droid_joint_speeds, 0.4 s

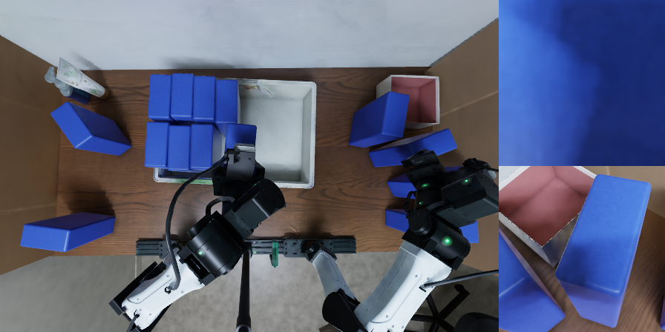R joints -34 78 83 -42 10 15, 316 -497 336, 55 -58 -60, -77 -63 -10, 92. L joints -50 100 122 -78 -33 -33, 330 13 366, 72 2 -70, -6 -99 -8, 68. Camera 289 -12 867, 6 0 -100, -1 -100 0

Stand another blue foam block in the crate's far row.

[-0.34, 0.15, 0.01, 0.14, -0.03, -0.08, 0.00, 0.04, 0.10, -0.38, 0.27, 0.01, 0.00, 0.40]
